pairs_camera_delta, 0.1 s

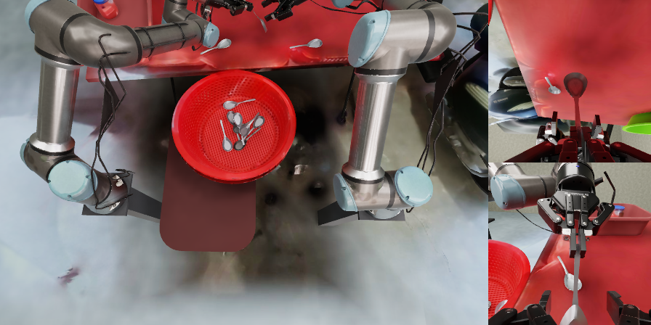R 83 -593 1054, -87 27 41, -15 -94 30, 66. L 19 -594 1020, 88 1 48, -19 -91 36, 8. Camera 977, -1 -30 -95

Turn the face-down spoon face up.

R: position x=+45 y=-10 z=-14 rotation rx=+0.2 ry=+5.1 rz=+0.1 grip=+1 | L: position x=-4 y=-7 z=+2 rotation rx=-19.5 ry=-1.5 rz=-8.6 grip=-8
